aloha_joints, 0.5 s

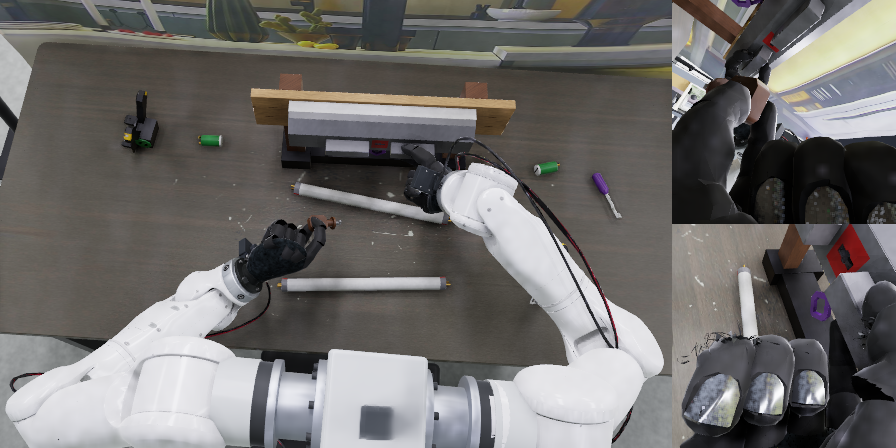R joints -62 -53 50 -116 122 25 -80, 481 -57 233, 85 53 -2, 4 -3 100, 15, tips 11 -142 200, 8 -162 191, 2 -128 109, 15 -127 98, 24 -125 89. L joints 103 -37 -54 -104 97 28 59, 330 100 212, 64 -63 -44, 23 -39 89, 9, tips -5 151 185, -1 160 180, -18 123 105, -6 123 92, 0 126 80. Camera -41 48 1253, 34 1 -94, 7 -100 1
[1.801, -0.653, -0.937, -1.819, 1.688, 0.491, 1.022, 0.10, -0.005, 0.151, 0.185, -0.001, 0.160, 0.180, -0.018, 0.123, 0.105, -0.006, 0.123, 0.092, 0.000, 0.126, 0.080, -1.080, -0.929, 0.877, -2.018, 2.126, 0.444, -1.399, 0.16, 0.011, -0.142, 0.200, 0.008, -0.162, 0.191, 0.002, -0.128, 0.109, 0.015, -0.127, 0.098, 0.024, -0.125, 0.089]

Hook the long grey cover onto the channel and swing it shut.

[1.777, -0.697, -0.920, -1.890, 2.151, 0.653, 0.694, 0.00, -0.005, 0.151, 0.185, -0.002, 0.161, 0.180, -0.018, 0.123, 0.105, -0.006, 0.123, 0.093, 0.000, 0.126, 0.080, -1.079, -0.929, 0.877, -2.018, 2.127, 0.443, -1.399, 0.00, 0.011, -0.143, 0.199, 0.008, -0.162, 0.191, 0.002, -0.128, 0.109, 0.015, -0.127, 0.098, 0.024, -0.125, 0.089]
